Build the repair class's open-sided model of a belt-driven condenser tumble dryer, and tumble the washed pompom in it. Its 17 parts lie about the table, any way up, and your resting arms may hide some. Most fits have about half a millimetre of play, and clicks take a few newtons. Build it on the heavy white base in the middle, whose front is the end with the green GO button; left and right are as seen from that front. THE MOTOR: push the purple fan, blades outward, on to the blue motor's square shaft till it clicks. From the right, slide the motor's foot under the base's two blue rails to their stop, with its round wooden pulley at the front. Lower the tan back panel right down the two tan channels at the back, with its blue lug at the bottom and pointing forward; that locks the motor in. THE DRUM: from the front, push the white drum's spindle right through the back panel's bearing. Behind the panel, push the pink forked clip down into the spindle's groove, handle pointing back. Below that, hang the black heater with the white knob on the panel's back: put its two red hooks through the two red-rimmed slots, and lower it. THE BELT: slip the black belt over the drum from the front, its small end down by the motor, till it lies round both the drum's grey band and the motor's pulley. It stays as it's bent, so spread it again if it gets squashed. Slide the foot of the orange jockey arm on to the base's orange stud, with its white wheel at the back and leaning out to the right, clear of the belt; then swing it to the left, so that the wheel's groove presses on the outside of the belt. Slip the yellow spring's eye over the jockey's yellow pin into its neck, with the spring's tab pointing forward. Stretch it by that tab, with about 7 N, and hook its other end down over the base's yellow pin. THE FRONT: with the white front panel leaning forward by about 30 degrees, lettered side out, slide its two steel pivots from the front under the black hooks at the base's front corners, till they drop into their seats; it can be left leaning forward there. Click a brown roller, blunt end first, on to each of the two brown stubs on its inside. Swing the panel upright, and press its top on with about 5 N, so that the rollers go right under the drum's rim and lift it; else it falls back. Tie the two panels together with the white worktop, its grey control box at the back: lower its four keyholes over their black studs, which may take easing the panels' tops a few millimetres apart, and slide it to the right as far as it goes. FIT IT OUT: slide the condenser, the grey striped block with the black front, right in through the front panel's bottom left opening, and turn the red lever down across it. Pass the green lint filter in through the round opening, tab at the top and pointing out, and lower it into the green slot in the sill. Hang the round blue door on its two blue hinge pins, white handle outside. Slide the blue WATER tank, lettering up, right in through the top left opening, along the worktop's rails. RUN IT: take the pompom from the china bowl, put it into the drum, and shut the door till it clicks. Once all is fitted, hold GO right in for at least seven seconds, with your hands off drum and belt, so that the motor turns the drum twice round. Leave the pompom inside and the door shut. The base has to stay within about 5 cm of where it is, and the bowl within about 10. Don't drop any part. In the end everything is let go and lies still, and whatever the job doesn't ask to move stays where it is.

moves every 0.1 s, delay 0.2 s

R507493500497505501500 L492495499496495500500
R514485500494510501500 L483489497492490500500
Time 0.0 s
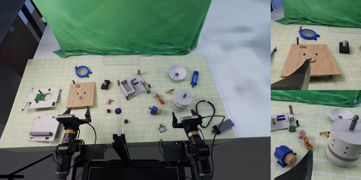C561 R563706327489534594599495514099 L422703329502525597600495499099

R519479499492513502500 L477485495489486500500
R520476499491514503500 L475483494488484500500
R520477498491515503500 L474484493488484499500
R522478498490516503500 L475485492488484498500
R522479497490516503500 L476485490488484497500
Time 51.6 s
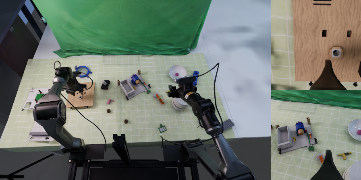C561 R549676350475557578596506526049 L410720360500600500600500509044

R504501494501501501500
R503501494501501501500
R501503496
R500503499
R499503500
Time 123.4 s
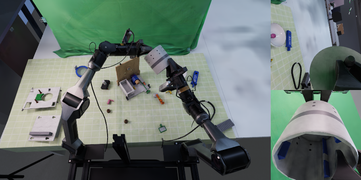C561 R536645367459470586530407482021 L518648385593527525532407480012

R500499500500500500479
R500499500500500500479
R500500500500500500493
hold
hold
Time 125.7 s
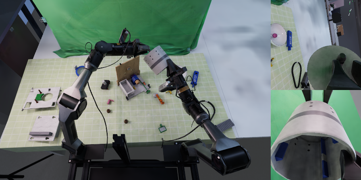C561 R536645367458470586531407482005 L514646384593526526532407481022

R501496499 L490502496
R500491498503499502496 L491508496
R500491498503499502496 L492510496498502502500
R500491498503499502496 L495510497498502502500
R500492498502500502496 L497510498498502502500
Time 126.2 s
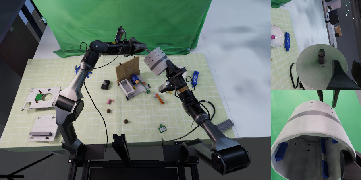C561 R536648367458473587529406484005 L509642383593524527530407479022

R500493499 L499510498498502503500
R500495499 L500511498498502503500
R501495499 L501511498498501502500
R500497499 L500510499
R500498499 L500509499
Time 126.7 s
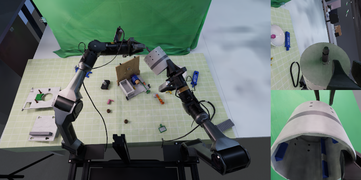C561 R536647367458471586530406483005 L508642382593524526530407480022

L501506499
L500504500
L500503500
L500502500
hold
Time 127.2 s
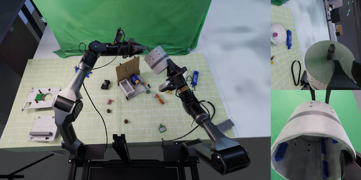C561 R536646367459471586530406483005 L508644382593526526531407481022

hold
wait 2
R498506502498499502496 L497499499
R495510504496499504496 L495498498
R489523507491498508496 L486497493501499502500
R485536511486498510496 L478497489503497505500
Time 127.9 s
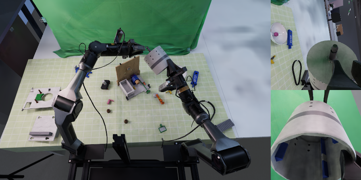C561 R535646367459470586532407483005 L508645382593526525532407481022

R488534510487499508496 L481497490503498504500
R488538509486500507496 L478501486506497508500
R486541507485500506496 L474506482507496512500
R487540506486500505496 L475507483507496513500
R487544505485501504496 L474507483508496513500
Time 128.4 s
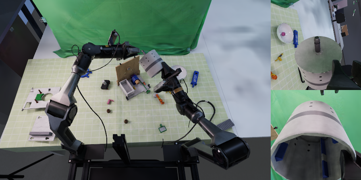C561 R530656369461479589544410498005 L500645376589533530541411477022

R486546504484501504496 L472509483508496514500
R486545503485501503496 L473510483507496514500
R486547501484501502496 L472510483507496514500
R486549499484501501496 L470511483507496514500
R486548497485502500496 L471512483507496514500
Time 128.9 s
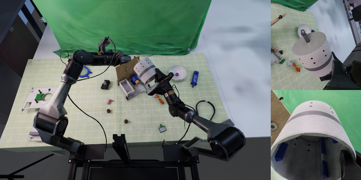C561 R524671370463494593550415515005 L489648368580547537558424471022

R487548496485502499496 L469513482508496515500
R488547496486502498496 L467515481508496516500
R490540497488502498496 L470512484507496514500
R491533501491501498496 L469512485508496514500
R491526504494500498496 L467514484508496514500
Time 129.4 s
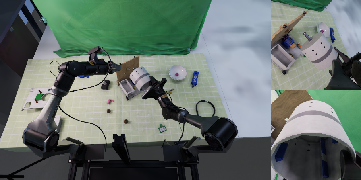C561 R518687369465512593552420530005 L476654359567558546574442466022

R491519506496500498496 L469513485507496513500
R490511510 L468512486508495514500
R489507513 L466512486509495515500
R490506513 L469511487508496513500
R494505508 L468511487508496513500
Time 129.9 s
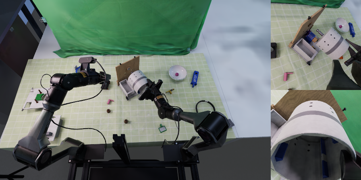C561 R515694372466518593551421534005 L462660350552566554586462465022

R497504504 L469511488508496513500
R498504502 L470511489508496513500
R498504501 L479506494506497509500
R499504501 L483504496506497507500
R499504501 L485503497505498506500
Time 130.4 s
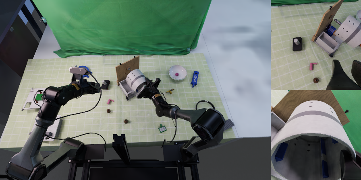C561 R513694373466518592551421534005 L450666344536570562592482466022

R499503501 L486503497505498505500
L489502498505498504500
L491501499504498504500
L492500500504498503500
L493500500504498502500
